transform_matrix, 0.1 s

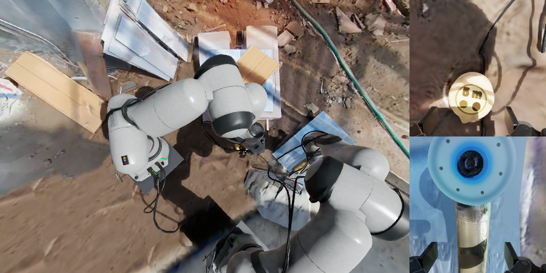R 606 -304 112, 17 -2 -99, -8 -100 1, 90. L 370 32 53, 0 0 -100, -76 -65 0, 90. Camera 63 17 1199, 17 17 -97, 72 -69 0
right matrix: 0.983 -0.076 0.167 0.606 -0.073 -0.997 -0.025 -0.304 0.168 0.012 -0.986 0.112; gripper: 0.090
left matrix: 0.646 -0.764 -0.004 0.370 -0.764 -0.646 0.003 0.032 -0.005 0.002 -1.000 0.053; gripper: 0.090

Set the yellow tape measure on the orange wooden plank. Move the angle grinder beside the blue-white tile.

right matrix: 0.979 -0.081 0.185 0.627 -0.079 -0.997 -0.019 -0.306 0.186 0.004 -0.983 0.060
left matrix: 0.646 -0.763 0.001 0.378 -0.763 -0.646 -0.002 0.027 0.002 0.000 -1.000 0.022; gripper: 0.089
